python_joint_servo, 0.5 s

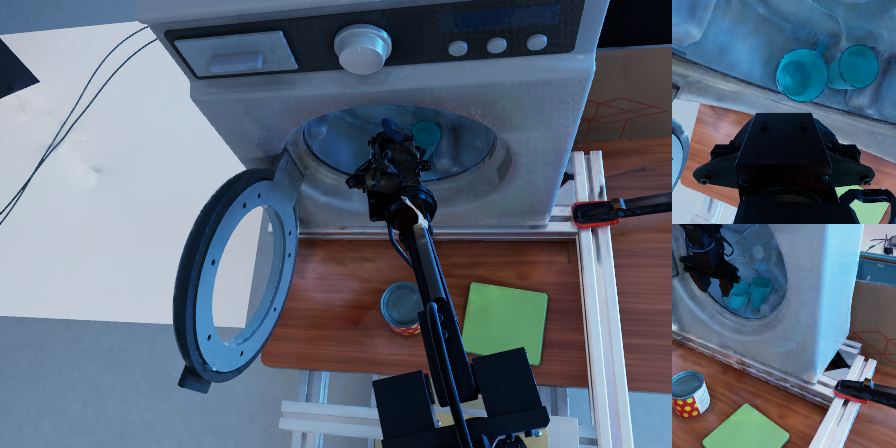R joints 17 -1 21 12 46 -6, 318 124 185, 33 24 -91, 31 -94 -14, 33. Camera -1 -2 824, 36 26 -90, 11 -97 -23
arm.servo_j([0.292, -0.021, 0.370, 0.207, 0.809, -0.102])
arm.gripper.move(0.033)

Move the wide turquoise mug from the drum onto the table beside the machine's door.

arm.servo_j([0.271, 0.016, 0.356, 0.313, 0.684, -0.215])
arm.gripper.move(0.032)
